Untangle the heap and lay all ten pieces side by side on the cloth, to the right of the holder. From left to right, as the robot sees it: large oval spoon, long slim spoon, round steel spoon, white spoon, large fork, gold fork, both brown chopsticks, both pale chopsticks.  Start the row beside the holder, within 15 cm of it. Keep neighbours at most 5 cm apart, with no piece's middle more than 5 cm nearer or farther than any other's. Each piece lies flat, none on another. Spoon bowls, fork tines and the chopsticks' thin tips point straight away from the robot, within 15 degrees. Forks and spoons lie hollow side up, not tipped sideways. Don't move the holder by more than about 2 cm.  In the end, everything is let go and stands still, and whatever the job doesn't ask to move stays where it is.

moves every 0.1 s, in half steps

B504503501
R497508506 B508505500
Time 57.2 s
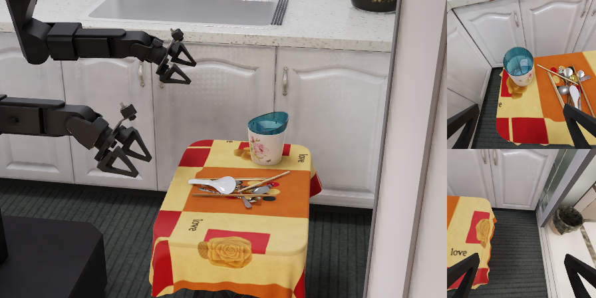C528 R452700596581554477481487403099e335674609 L473696736586551499489518402099e357674758

R495508505 B512508500
R497506505 B516510500
R498504502 B517511500
B517511499
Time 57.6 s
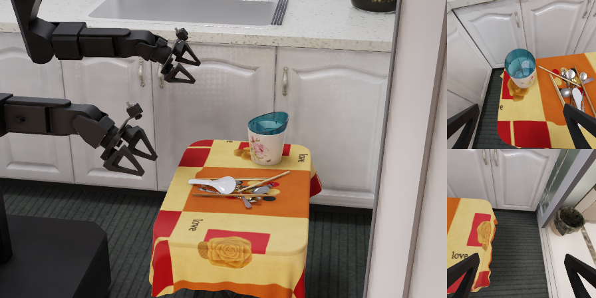C528 R456700597581554477481487403099e339674611 L477696738586551499489518402099e360674759

B517511499
B517511500
B517511500
B518511500
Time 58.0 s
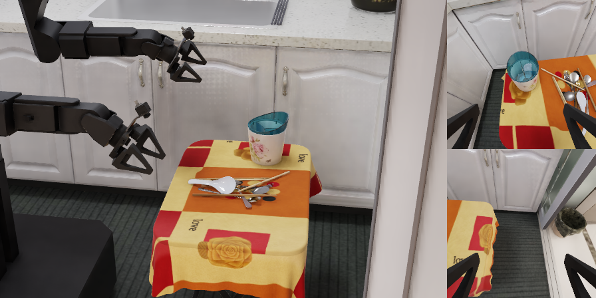C528 R460700599581554477481487403099e343674613 L481696740586551499489518402099e365674761

B518511499
B518511499
B517511500
B517511500
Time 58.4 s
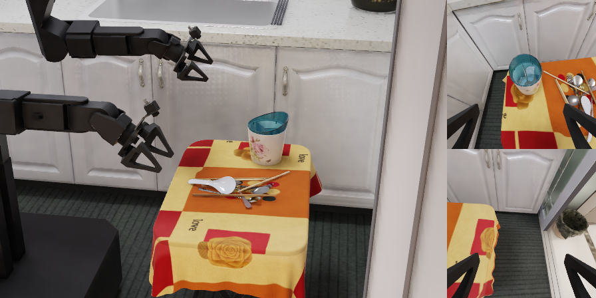C528 R465700601581554477481487403099e348674615 L486696742586551499489518402099e370674763

B517511500
B517511499
B517511499
B517511499
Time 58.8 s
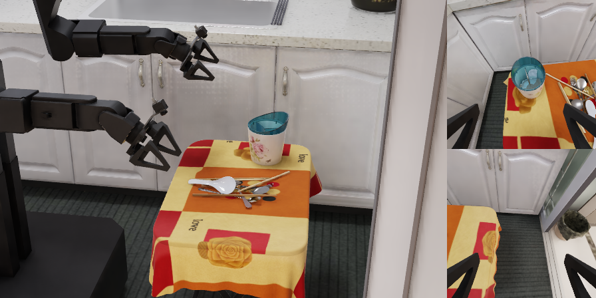C528 R469700603581554477481487403099e353674617 L491696744586551499489518402099e374674765

B517511500
B517511500
B517511499
B518511499
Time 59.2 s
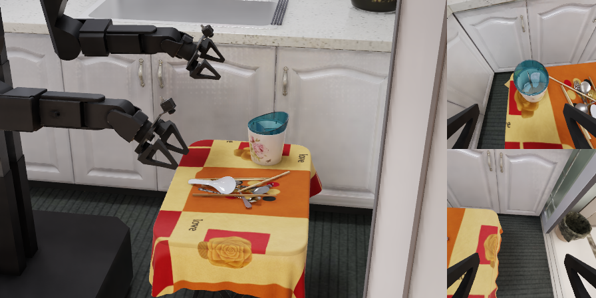C528 R474700605581554477481487403099e357674619 L495696745586551499489518402099e379674767

B518511499
B518511500
B517511500
B517511499
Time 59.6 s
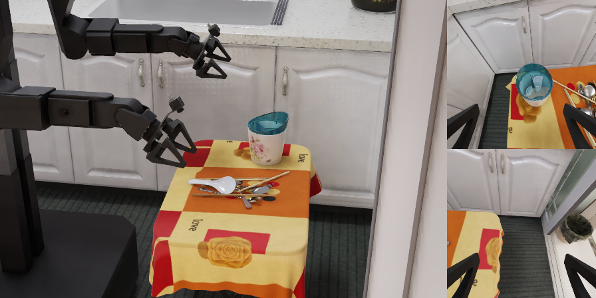C528 R478700607581554477481487403099e362674621 L500696747586551499489518402099e384674769

B517511499
B517511500
B517511500
B517511499
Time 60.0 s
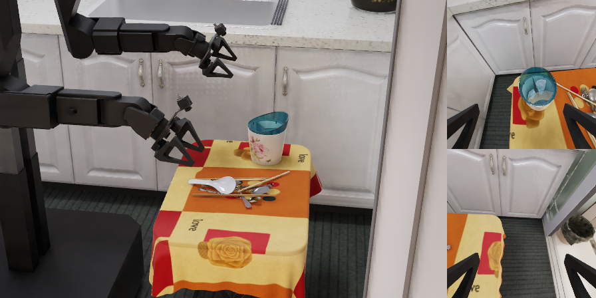C528 R483700609581554477481487403099e366674623 L505696749586551499488518402099e388674771

B517511499
B517511499
B517511499
B518511499
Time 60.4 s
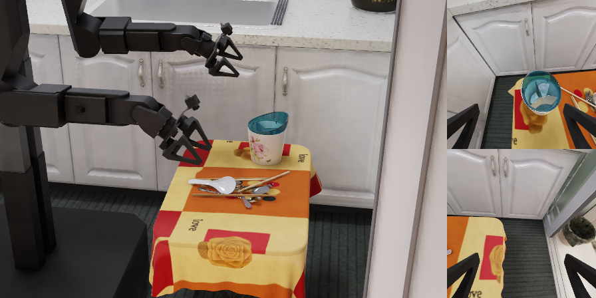C528 R487700611581554477481487403099e371674625 L509696751586551499488518402099e393674773

B518511500
B518511500
B517511500
B517511499
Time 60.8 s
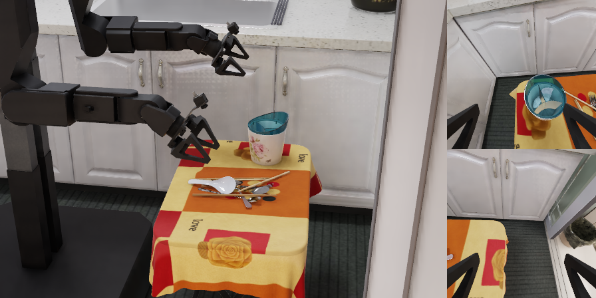C528 R492700612581554477481487403099e375674627 L514696753586551499488518402099e398674775

B517510499
B517510499
B517511499
B517511500
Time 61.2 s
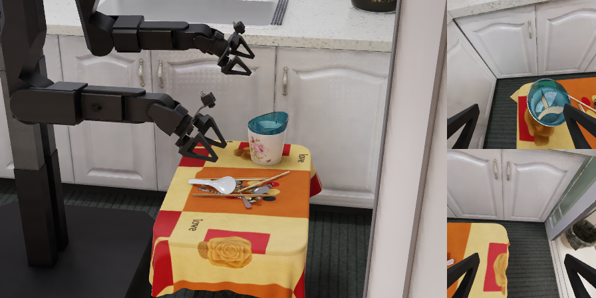C528 R496700614581554477481487403099e380674628 L519696754586551499488518402099e402674777

B517511500
B517511499
B517511499
B517511499
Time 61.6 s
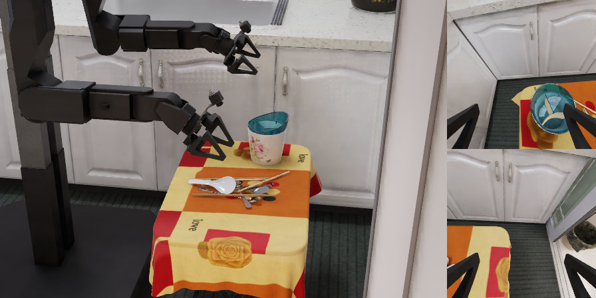C528 R501700616581554476481487403099e384674630 L523696756586551499488518402099e407674779

B518511500
B518511500
B518511499
B517511499
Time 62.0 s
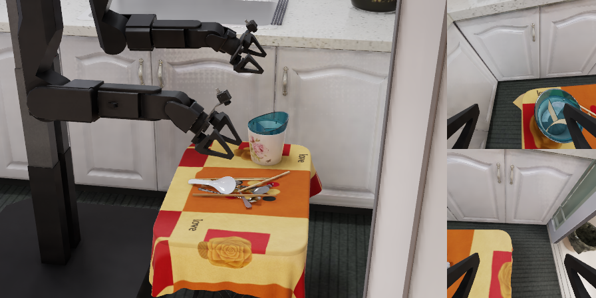C528 R506700618581554476481487403099e389674632 L528696758586551499488518402099e412674780

B517511499
B517511499
B517511500
B517511500
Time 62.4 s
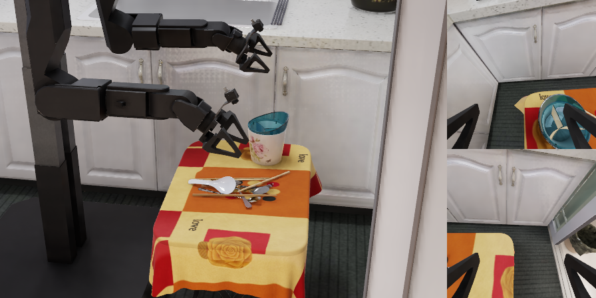C528 R510700620581554476481487403099e394674634 L533696760586551498488518402099e417674782

B517511499
B517511499
B517511500
B517511500
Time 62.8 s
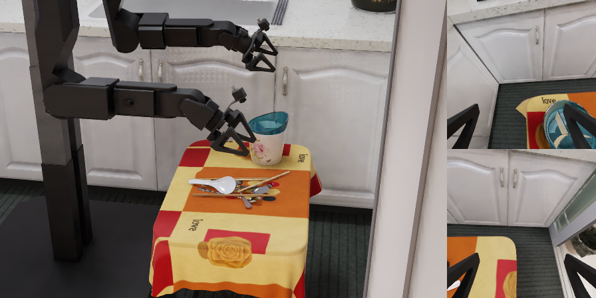C528 R515700622581554476480487403099e398674636 L537696762586551498488518402099e421674784

B518511499
B518511499
B518511499
B517511499
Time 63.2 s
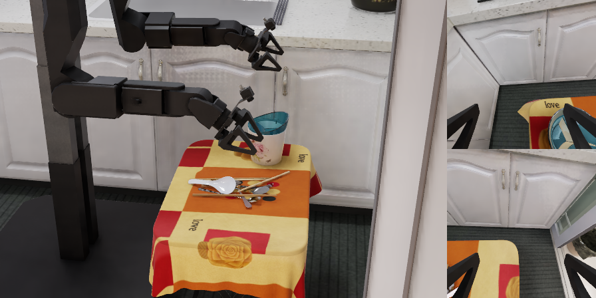C528 R519700623581554476480487403099e402674638 L541696763586551498488518402099e425674786

B513508500
B509506500
B505503500
hold
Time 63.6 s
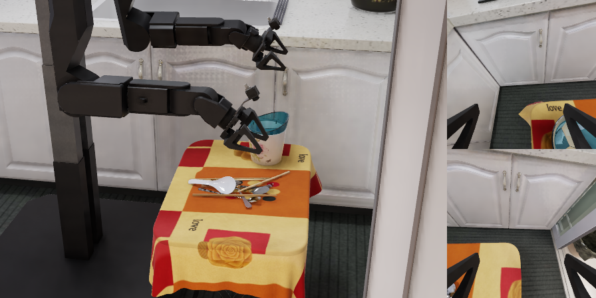C528 R522700624581554476480487403099e405674639 L545696764586551498488518402099e429674787

hold
R500506500e500506500 Le500506500
R500512500e500512500 Le500512502
R498518500e500518500 Le500518502
R500524502e500524500 Le502522502
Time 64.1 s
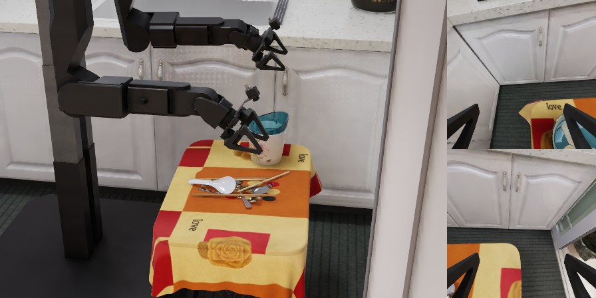C528 R522700624581554476480487403099e406675639 L544696764585552498488518402099e429675787

R500528500e500528500 Le502526502
R500528500e500528500 Le502528502
R500528500e500528500 Le502526502
R500528500e500528500 L504500499e505526503
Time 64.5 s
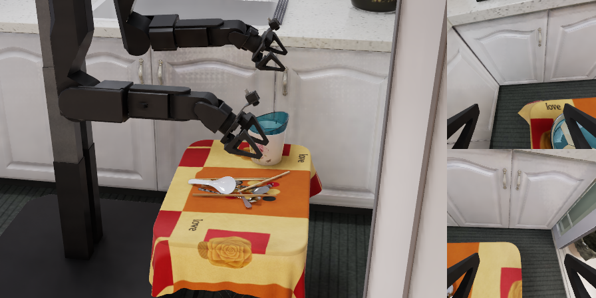C528 R522703624581554476480487403099e406678639 L544696764586552498487518402099e429678787

R500528500e500528500 Le505526503
R500528500e500528500 L505500503e505526503
R500528500e500528500 L503502506e505526505
R498528500e500528500 L501504504e503526506
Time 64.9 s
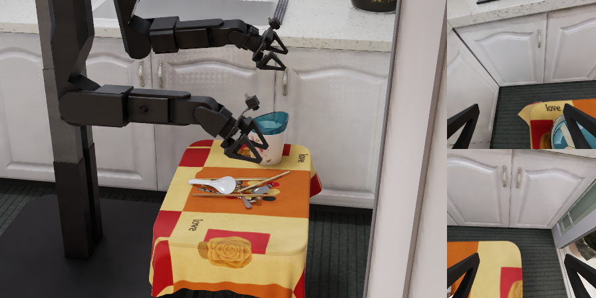C528 R522706624581554476480487403099e406681639 L545695763586551498487518402099e430681788

R498528500e500528500 L500506502e503526504
R500528500e500528500 L500506500e502526502
R500528500e500528500 L500506500e504526501
R500528500e500528500 L500506502e502526502
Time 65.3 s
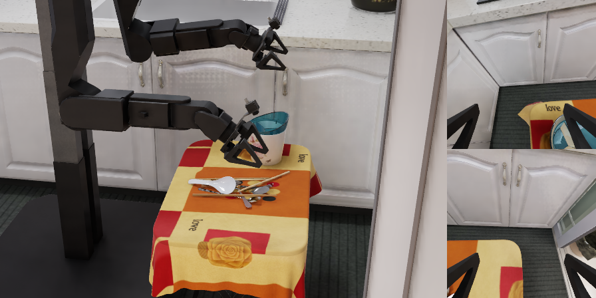C528 R522709624581554476480487403099e406684639 L545695763586551498487518402099e430683788

R500528498e500528500 L500508502e502526502
R500528500e500528500 L500506502e504526501
R500528500e500528500 L500506502e504526501
R500528500e500528500 L500506502e504526501
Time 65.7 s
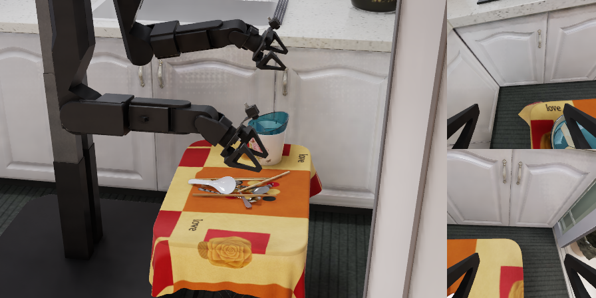C528 R522712624581554476480487403099e406687639 L545695764586551498487518402099e431686788

R500528498e500528500 L500506500e504526501
R500526500e500528500 L500506500e504526501
R500526500e500528500 L500506500e504526501
R500526500e500528500 L500508500e504526501
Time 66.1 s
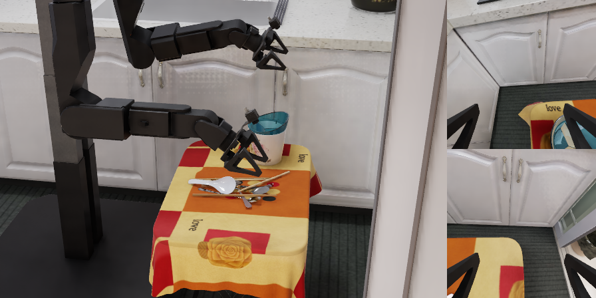C528 R522715624581554476480487403099e406690639 L545695764586551498487518402099e431689788

R500528500e500528500 L498508500e504526501
R500528500e500528500 L500506500e504526501
R500528500e500528500 L500506500e506526501
R500528500e500528500 L500506500e506526501
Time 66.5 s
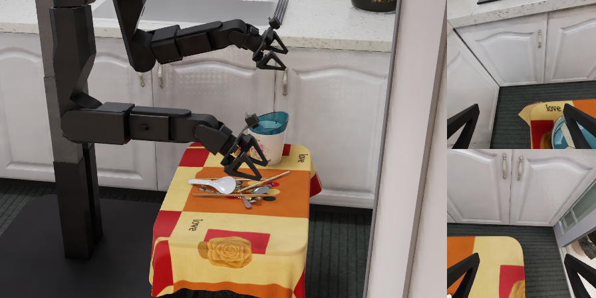C528 R522718624581554476480487403099e406693639 L545695764586551498487518402099e432692789

R500528500e500528500 L500506500e504526501
R500528500e500528500 L500508500e506526501
R500528500e500528500 L500506500e507526503
R500528500e500528500 L498508500e507526503
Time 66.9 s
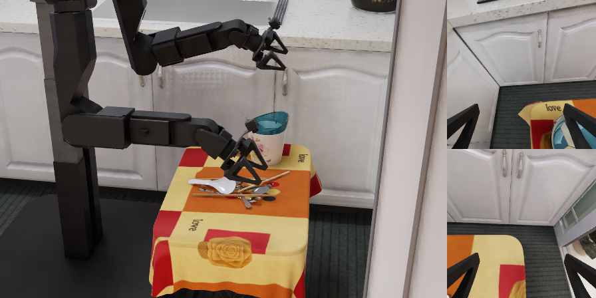C528 R522721624581554476480487403099e406696639 L545695764586551498487518402099e433695789

R500528500e500528500 L500506500e506526501
R500528500e500528500 L500508500e506526501
R500526500e500528500 L500508500e506526501
R500528500e500528500 L500508500e506526501
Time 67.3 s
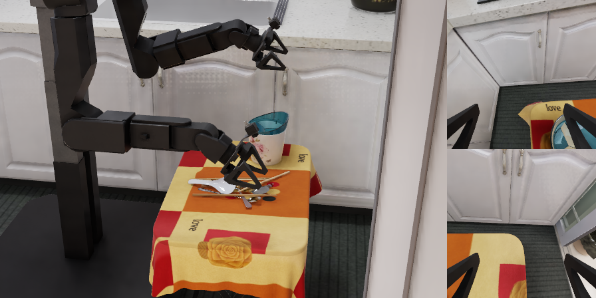C528 R522724624581554476480487403099e406699639 L545695764586551498487518402099e434697789

R500528500e500528500 L500506500e508526501
R500528500e500528500 L500506500e508526501
R500528500e500528500 L500506500e506526501
R500528500e500528500 L500508500e508526501
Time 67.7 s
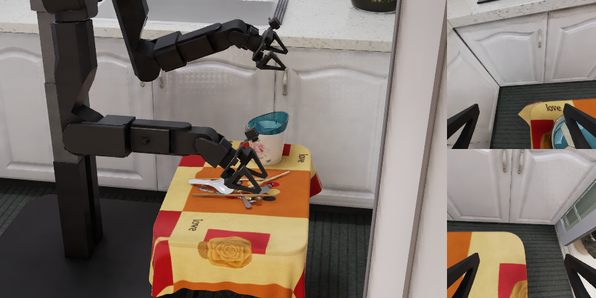C528 R522727624581554476480487403099e406702639 L545695764586551498487518402099e435700789

R500528500e500528500 L500506500e508526501
R500528500e500528500 L500506502e508524501
R500528500e500528500 L500508500e508526501
R500528500e500528500 L500508500e508524501
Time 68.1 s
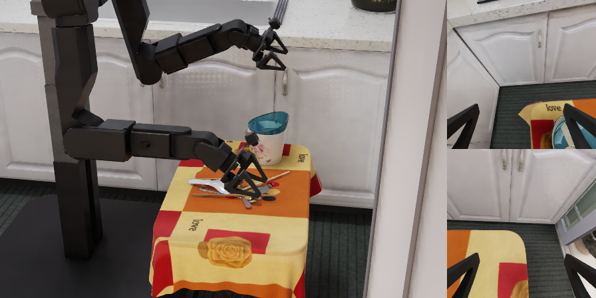C528 R522730624581554476480487403099e406705639 L545695764586551498487518402099e436703789

R500528500e500528500 L500506500e508524501
R500528500e500528500 L500506500e508524501
R500526500e500528500 L500506500e508524501
R500526500e500528500 L500506500e508524501
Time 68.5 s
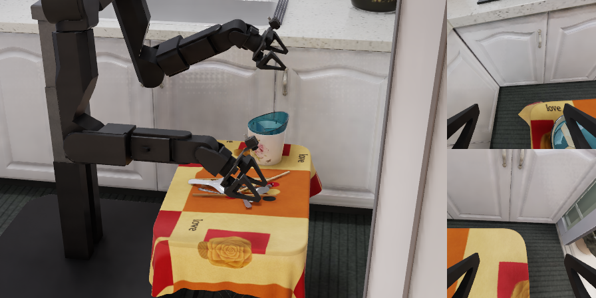C528 R522733624581554476480487403099e406708639 L545695764586551498487518402099e437706789

R500526500e500528500 L500508500e508524501
R500526500e500528500 L500506500e510524500
R500528500e500528500 L500506500e510524502
R500528500e500528500 L500506500e510524500
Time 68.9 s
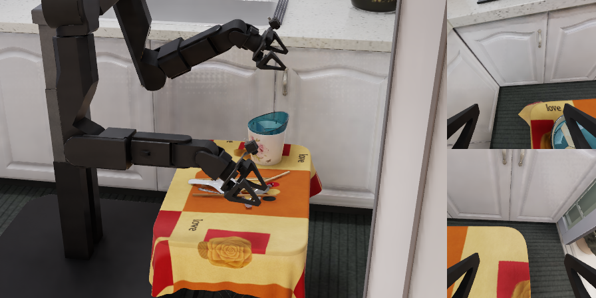C528 R522736624581554476480487403099e406711639 L545695764586551498487518402099e439708790

R500528498e500528500 L500506500e510524500
R500526500e500528500 L498508500e508524501
R500524500e500524500 L500506500e508520501
R500520500e500520500 L500506500e506518501
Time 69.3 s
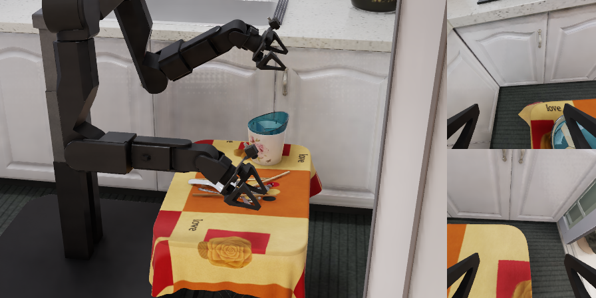C528 R522739624581554476480487403099e406714639 L545696764586551498487518402099e440711790

R500516500e500516500 L500506500e506514499
R500512500e500512500 Le506510499
R500512502e500512500 Le506510501
R498514500e500514500 Le508512501
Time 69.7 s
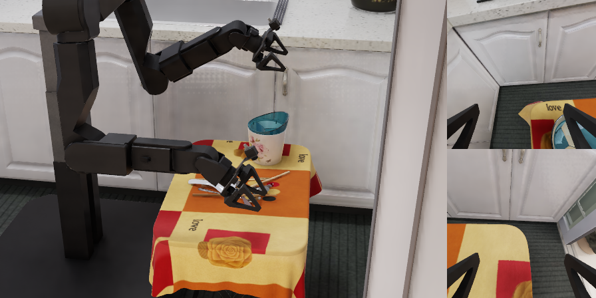C528 R522740624581554476480487403099e406715639 L545696764586551498487518402099e440711790

R500514502e500514500 Le508512501
R500514502e500514500 Le506512501
R498514502e500514500 Le508512501
R500514500e500516500 Le508512501
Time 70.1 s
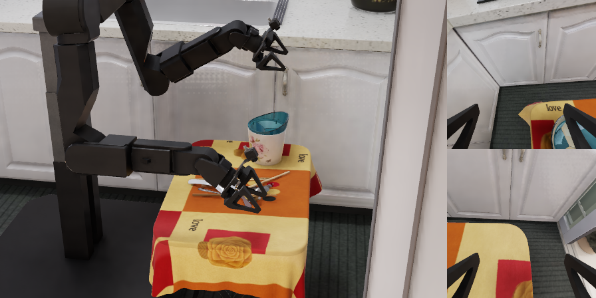C528 R522741624581554476480487403099e406716639 L545696764586551498487518402099e441712790

R500514500e500514500 Le508512501
R500512500e500514500 Le508512501
R498512500e500512500 Le506510499
R500512502e500512500 Le508510501
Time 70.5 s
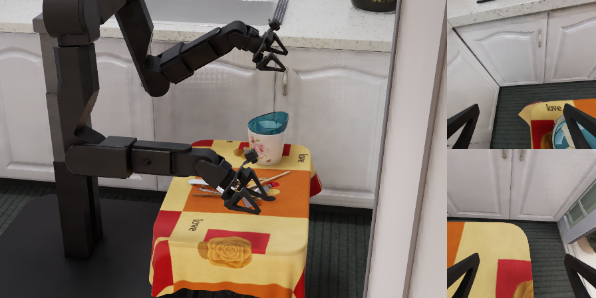C528 R522742624581554476480487403099e406717639 L545696764586551498487518402099e441713790

R500514500e500514500 Le508512501
R500514500e500516500 Le508512501
R498516500e500514500 L498506498e506512501
R500512502e500514500 L500502498e506512501
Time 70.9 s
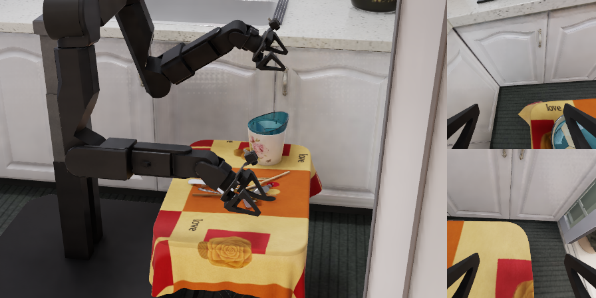C528 R522743624581554476480487403099e406718639 L545696764586551498487518402099e442714790

R500510502e500510500 Le504508499
R498508502e500508500 Le504506499
R498508500e500508500 Le504506499
R500508500e500508500 Le504506499
R500508500e500508500 Le504506499
R498508502
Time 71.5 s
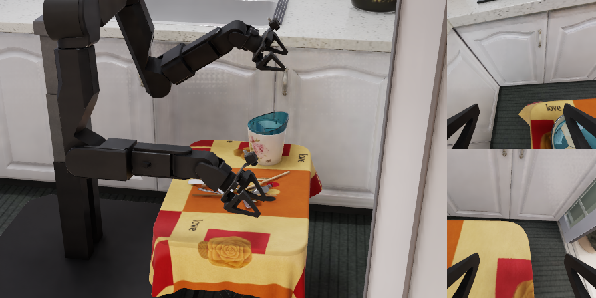C528 R522744624581554476480487403099e406718639 L545696764586551498487518402099e442714790

R498506502
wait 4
R505500505e504502499
R513494518504500499500e511500494
R524486537508498501500e525498488
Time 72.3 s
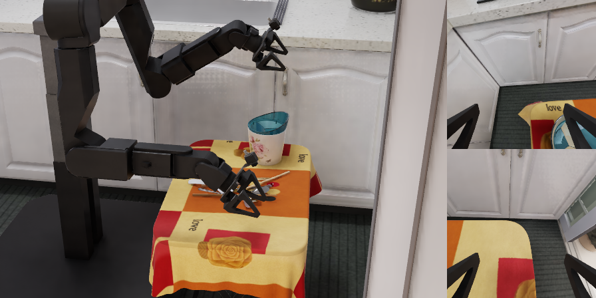C528 R522745626580556476479489403099e407718639 L545696764586551498487518402099e442714790

R536478563510492502500e537494480
R549460573512492500500e552488472
R548456588514490502500e562484466
R536460592513486508500e564478458
